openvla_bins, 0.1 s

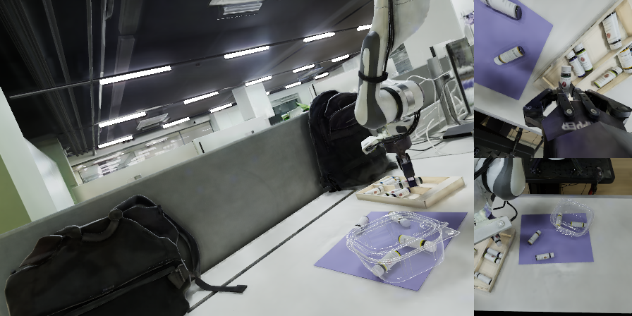R 568 79 840, 37 93 6, 42 -23 88, 22. Camera 393, -37 -93 -6

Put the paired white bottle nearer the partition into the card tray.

130 134 128 128 129 128 0
